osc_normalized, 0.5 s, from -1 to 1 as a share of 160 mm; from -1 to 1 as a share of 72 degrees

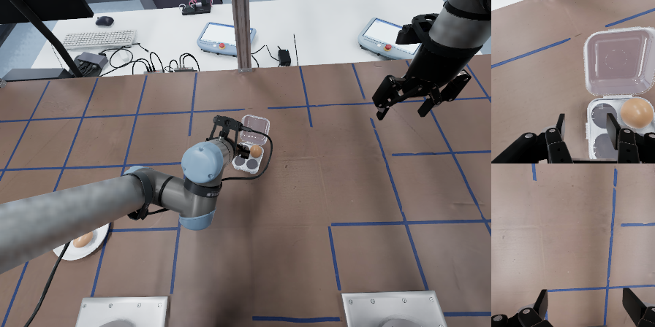R 512 -352 291, -14 -5 -99, -1 -100 6, 87. L 572 54 88, 59 -12 -80, -32 -94 -10, 52. Camera 222 -14 694, 42 4 -91, -2 -100 -5

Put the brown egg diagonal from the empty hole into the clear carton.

[0.000, 0.000, 0.000, 0.000, 0.000, 0.000, -1.00, -0.066, 0.956, -0.131, 0.190, 0.181, 0.039, -0.19]
